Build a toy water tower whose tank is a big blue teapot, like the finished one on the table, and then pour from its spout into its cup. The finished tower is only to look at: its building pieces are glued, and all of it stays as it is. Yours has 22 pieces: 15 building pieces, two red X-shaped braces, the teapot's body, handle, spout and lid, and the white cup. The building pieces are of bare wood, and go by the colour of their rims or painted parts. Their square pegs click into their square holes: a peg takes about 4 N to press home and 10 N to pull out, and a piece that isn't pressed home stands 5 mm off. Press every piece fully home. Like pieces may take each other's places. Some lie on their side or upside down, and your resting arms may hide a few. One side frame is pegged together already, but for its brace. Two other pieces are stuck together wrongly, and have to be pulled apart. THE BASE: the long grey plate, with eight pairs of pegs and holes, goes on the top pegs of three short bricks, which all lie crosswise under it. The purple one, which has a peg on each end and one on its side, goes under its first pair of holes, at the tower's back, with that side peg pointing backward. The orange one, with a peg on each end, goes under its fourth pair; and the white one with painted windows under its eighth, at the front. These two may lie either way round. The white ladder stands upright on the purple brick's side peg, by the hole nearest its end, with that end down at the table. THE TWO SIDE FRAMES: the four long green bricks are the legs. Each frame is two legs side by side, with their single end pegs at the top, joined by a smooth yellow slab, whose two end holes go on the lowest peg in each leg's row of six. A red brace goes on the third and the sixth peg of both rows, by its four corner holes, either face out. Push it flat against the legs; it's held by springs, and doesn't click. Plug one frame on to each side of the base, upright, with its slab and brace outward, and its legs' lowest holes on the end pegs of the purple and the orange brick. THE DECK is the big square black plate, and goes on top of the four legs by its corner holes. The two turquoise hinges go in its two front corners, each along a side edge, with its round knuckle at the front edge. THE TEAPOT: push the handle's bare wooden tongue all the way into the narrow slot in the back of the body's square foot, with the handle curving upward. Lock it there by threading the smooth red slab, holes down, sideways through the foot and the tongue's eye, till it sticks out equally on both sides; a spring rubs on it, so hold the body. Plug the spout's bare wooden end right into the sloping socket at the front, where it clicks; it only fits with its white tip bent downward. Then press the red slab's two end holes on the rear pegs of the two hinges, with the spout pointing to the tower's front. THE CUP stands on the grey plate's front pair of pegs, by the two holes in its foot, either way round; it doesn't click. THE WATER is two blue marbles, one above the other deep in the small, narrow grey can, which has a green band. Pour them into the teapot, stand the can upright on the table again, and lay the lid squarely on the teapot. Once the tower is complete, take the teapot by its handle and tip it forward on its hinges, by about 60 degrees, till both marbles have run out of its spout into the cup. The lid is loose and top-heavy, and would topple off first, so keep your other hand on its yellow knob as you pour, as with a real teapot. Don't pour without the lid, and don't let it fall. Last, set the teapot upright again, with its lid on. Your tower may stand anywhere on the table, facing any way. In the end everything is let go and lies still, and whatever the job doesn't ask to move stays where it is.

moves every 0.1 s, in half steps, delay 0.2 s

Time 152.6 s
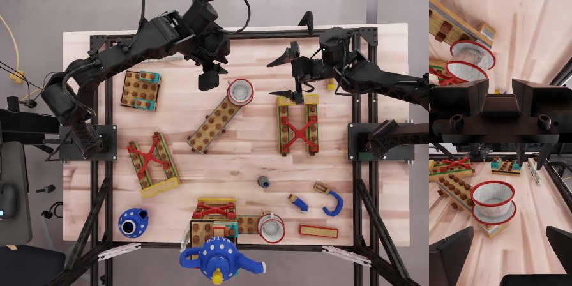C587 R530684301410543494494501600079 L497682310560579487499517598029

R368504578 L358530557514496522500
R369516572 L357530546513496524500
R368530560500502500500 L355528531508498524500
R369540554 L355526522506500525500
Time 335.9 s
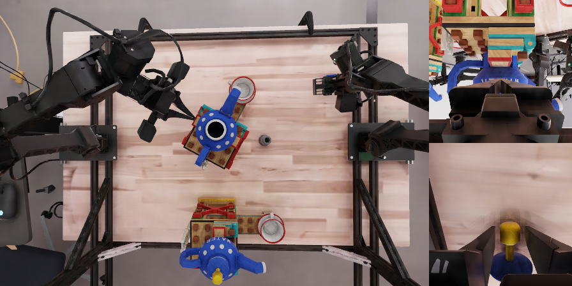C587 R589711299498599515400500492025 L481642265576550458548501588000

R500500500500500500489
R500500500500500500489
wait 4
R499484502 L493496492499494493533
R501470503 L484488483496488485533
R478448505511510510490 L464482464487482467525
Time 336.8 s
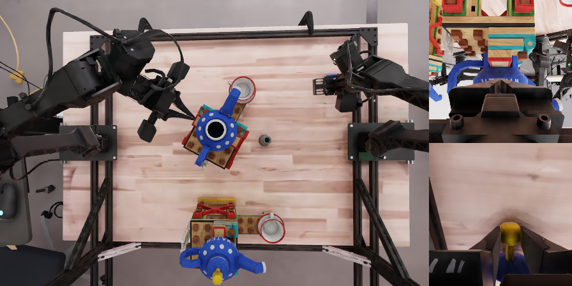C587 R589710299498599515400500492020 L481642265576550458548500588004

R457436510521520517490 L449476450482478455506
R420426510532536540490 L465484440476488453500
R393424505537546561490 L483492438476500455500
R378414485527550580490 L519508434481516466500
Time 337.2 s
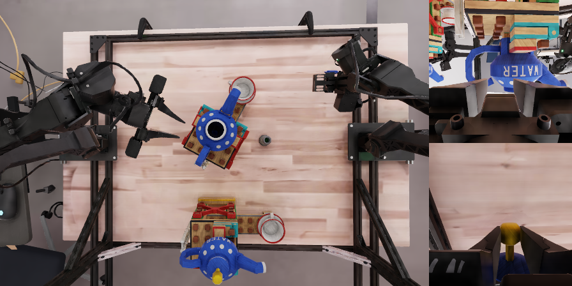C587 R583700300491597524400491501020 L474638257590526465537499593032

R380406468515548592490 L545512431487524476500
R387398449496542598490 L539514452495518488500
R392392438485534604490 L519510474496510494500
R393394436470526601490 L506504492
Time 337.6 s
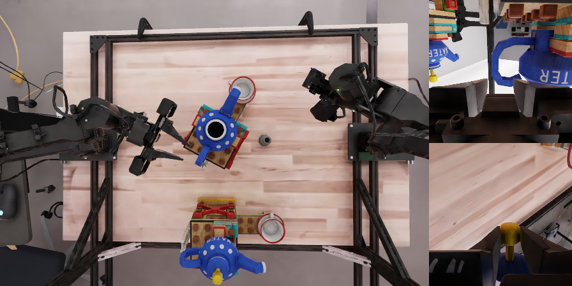C587 R560683296455576547425439527020 L478639244589502454546501589032

R390396439462520600490 L502502496
R395394437451512594490
R399396428443506593490
R414396420434498590490
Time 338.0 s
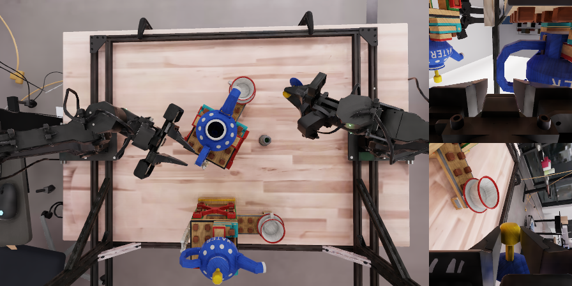C587 R537662283422542546486416552020 L480640241587500451549501587032

R426396410428492587490
R447398407424484583490
R462402401419476578490
R479428425437478556490
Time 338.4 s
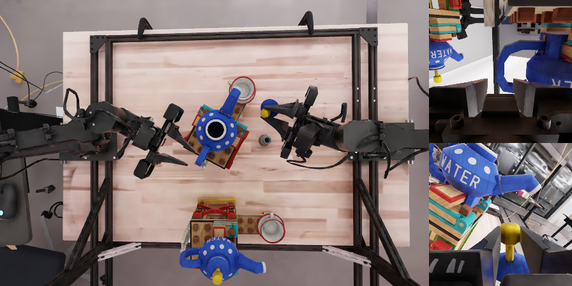C587 R521642267406507533527454585020 L480640242587500451549501587032

R489450446455482538490
R495478478480492517490
R499492493495498506490
hold
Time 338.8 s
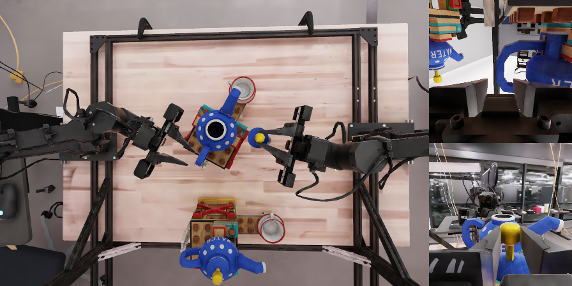C587 R516629253404484523524500597020 L480640242587500451549501587032

hold
hold
hold
R493476501
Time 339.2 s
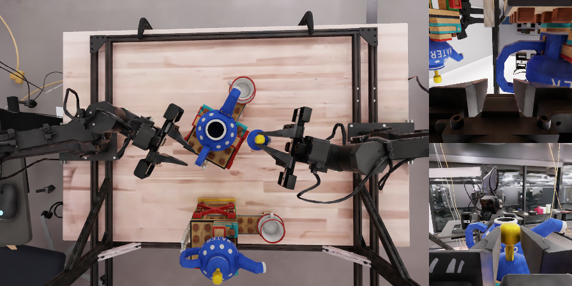C587 R516629253404482523523501597020 L480640242587500451549501587032

R485454504
R462438510501500503490
R442436514502500505490
R424452518502500505490
R415472518502500505490
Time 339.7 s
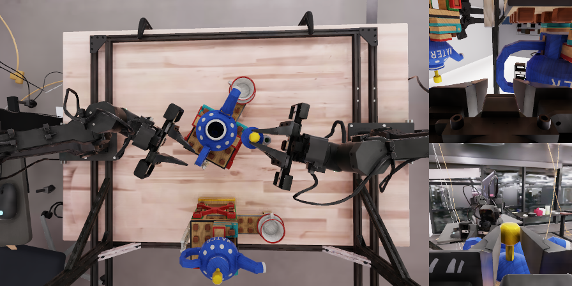C587 R511620254405481524524501597020 L480640242587500451549501587032

R430496515
R448510510
R471518504501498503490
R485518504
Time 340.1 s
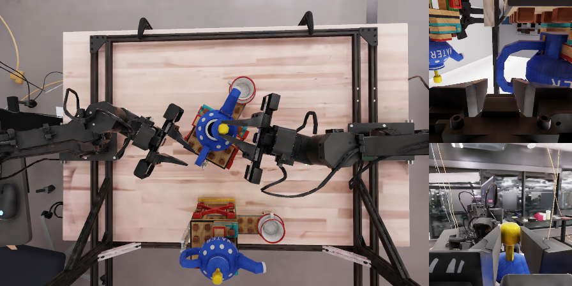C587 R496616258405479524524501597020 L480640242587500451549501587032

R495510502
R498504499
hold
hold
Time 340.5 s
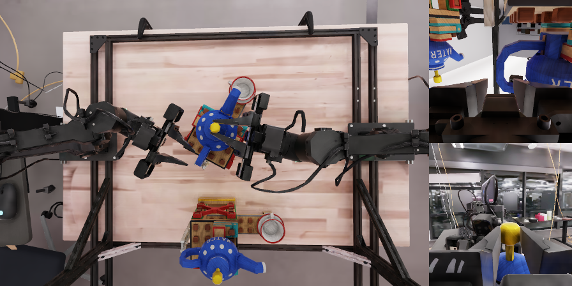C587 R493619258405478523524501597020 L480640242587500451549501587032

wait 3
R498506499 L512500495
R500508500 L521498488
R499512502 L529498483
R499512502 L531498482
R498510499 L521498488
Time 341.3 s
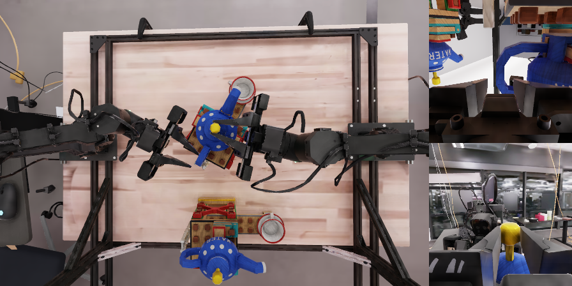C587 R493620258405478523524501597020 L483640240587501451549501587032

R498504499 L512498495
L504500500500498500468
L500498500500498500468
L500498500500500500480
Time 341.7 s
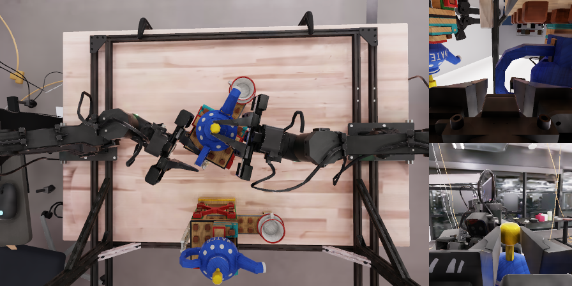C587 R493621258405477523523501597020 L486640238587501452548501587026

L500498500500500500488
L500498500501500498489
L500500500500500500489
hold
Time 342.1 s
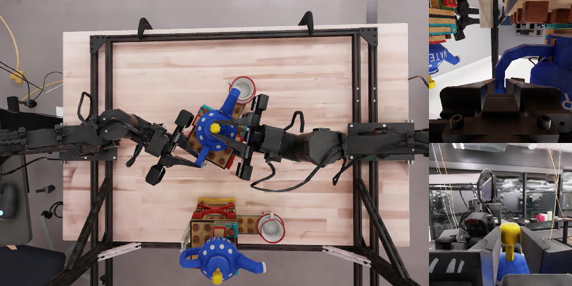C587 R493621258405477523523501597020 L486640238588501452548501588012

hold
hold
hold
hold
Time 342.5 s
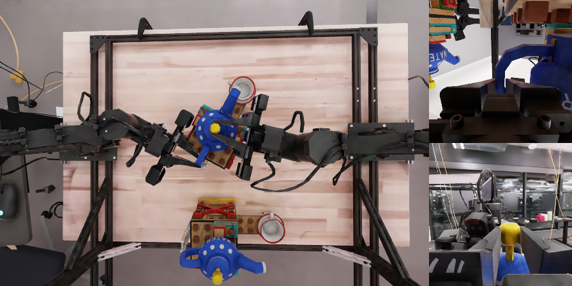C587 R493621258405477523523501597020 L486640238588501452548501588012

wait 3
R503500504496500503490 L501496503496500500490
R505498507493500505490 L502492505492500503490
R509498513488500505490 L504488506488500505490
R509498518486500506490 L505482507486500506490
R512498521482500509490 L506478510482500509490
R513496524479500510490 L505474512479500510490
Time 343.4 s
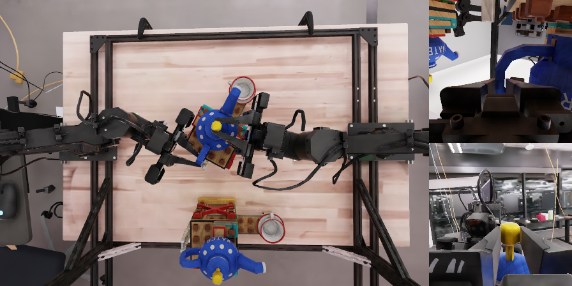C587 R494621260406475524523507597020 L487638239588500452548508587012

R516496526476500513490 L508474515479500512490
R516498530476500513490 L509472518476502513490
R518500531475500514490 L510470521473500514490
R519500534472500515490 L511472523472500515490
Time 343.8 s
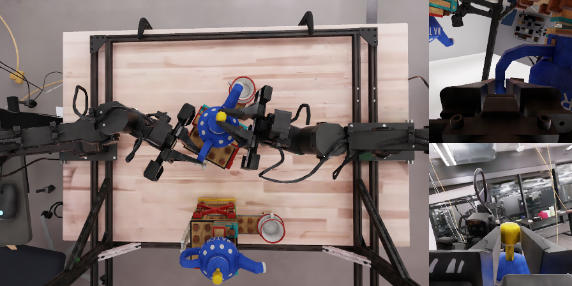C587 R496620265408472528522523595020 L488634241588500452547524585012

R519502534470500516490 L514472525472500515490
R519504534470498516490 L515472528472500515490
R519510534471498515490 L517474529471500515490
R521510535470500516490 L516476530470500516490
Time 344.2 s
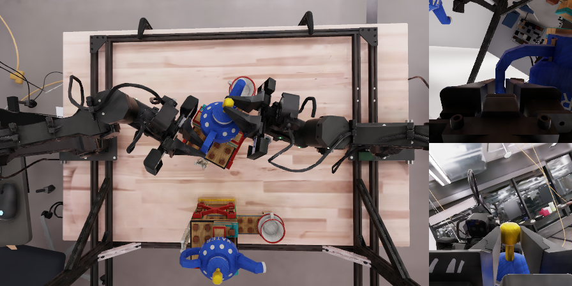C587 R500620271411468534518543588020 L491628246587501452543545578012

R519512534470500516490 L515480532470500516490
R517514533472500515490 L517480533471500515490
R516516530472500515490 L516484530472500515490
R517516529472500515490 L516486530472500515490
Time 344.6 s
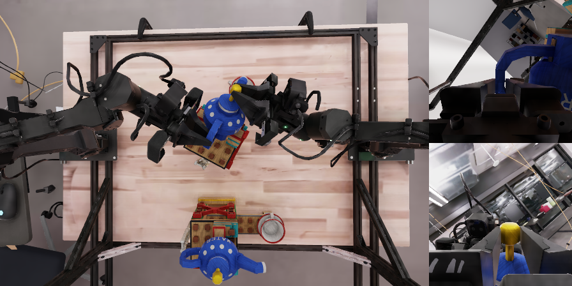C587 R504622278415466541512563577020 L494624252588500452537565567012

R514518525476498513490 L516490530476500513490
R512518521476498513490 L515488529477500511490
R511516519479498512490 L514492525479500512490
R509516518481500511490 L513494524481500511490
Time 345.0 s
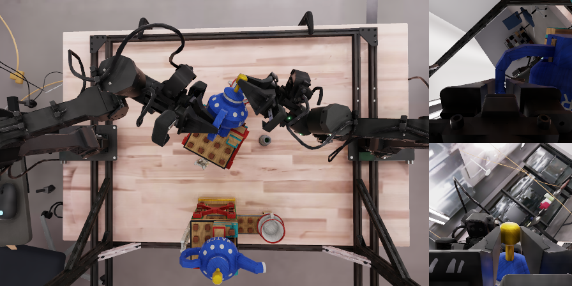C587 R507626284419466547506577564020 L497621258588500452530579554012

R506514514485500508490 L511496519485500508490
R505512512488500507490 L509498518488500507490
R505508507491498505490 L505498512491500505490
R503504504494498504490 L504498506
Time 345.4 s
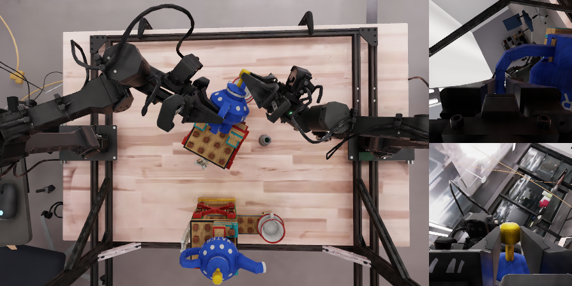C587 R509629288421467552500584554020 L499620262588500452524587543012

hold
hold
hold
hold
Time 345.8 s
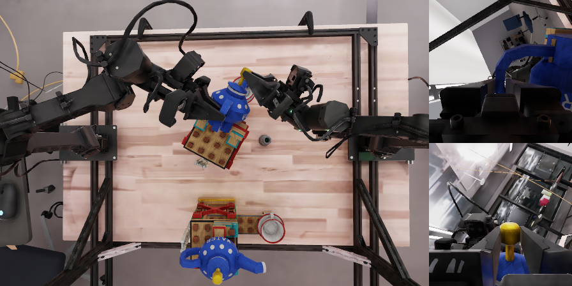C587 R509630289421468553498586551020 L500620263588500452522589541012

hold
hold
hold
hold
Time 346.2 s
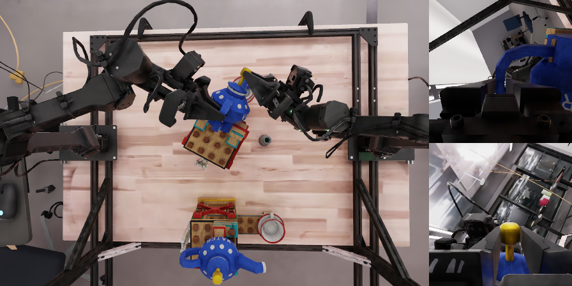C587 R509630289421468553498586551020 L500620263588500452522589541012

hold
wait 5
R499494497505500498490 L497500496503500499490
R497492492508500497490 L495500491506500496490
R495490488512502493490 L491502487512500495490
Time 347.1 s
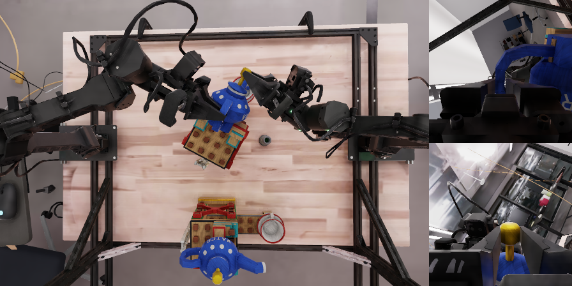C587 R509630289421467553499586551020 L500620263588500452522589541012

R492486485515500492490 L491504482515500492490
R489484481518500491490 L488506479518500491490
R488484479519500489490 L487506476519500489490
R487482476522500486490 L486508473521500488490
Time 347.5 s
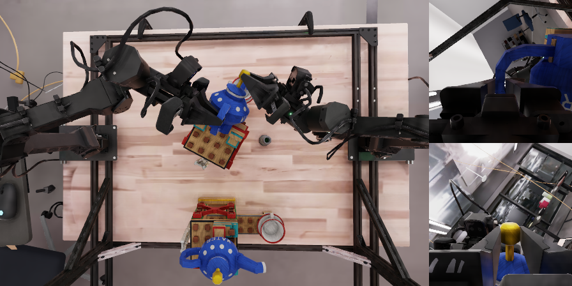C587 R508627287420467550503581558020 L498621260588500452526584548012

R486482473525500486490 L485512472524500487490
R485482471527500486490 L484514470527500486490
R484486470528500485490 L483516467527500486490
R482488469528500485490 L485518468528500485490
